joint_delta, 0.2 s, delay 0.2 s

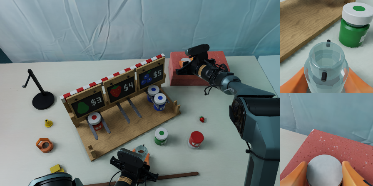R joints -5 131 -86 -65 -22 53, 606 -272 118, 84 27 -47, 31 -95 1, 45. L joints -78 129 -47 -57 -56 9, 252 -62 17, 82 -37 -44, -41 -91 1, 46. Camera -13 -46 746, 59 -3 -80, -5 -100 0

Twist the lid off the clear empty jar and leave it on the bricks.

R499501502501497496460 L500500500500500500461
